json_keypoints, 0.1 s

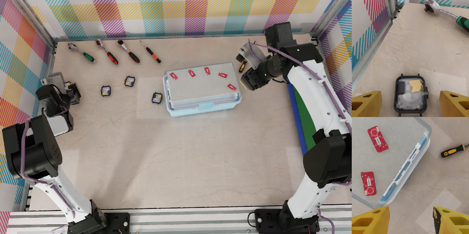R 445 -206 171, 32 22 -92, 67 -74 5, 42. L 498 480 33, 85 22 -48, 25 -97 0, 55. Camera 28 38 902, 36 1 -93, -2 -100 -2
{"right": {"points": [407.4, -231.9, 282.0, 424.8, -182.8, 169.6, 465.9, -228.5, 172.8]}, "left": {"points": [396.3, 453.5, 90.7, 507.5, 443.8, 32.9, 488.8, 516.2, 33.2]}}

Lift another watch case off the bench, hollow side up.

{"right": {"points": [405.8, -182.0, 284.1, 406.1, -139.1, 168.0, 451.0, -180.0, 168.9]}, "left": {"points": [400.9, 455.6, 85.5, 510.8, 444.8, 25.1, 491.8, 518.4, 25.3]}}
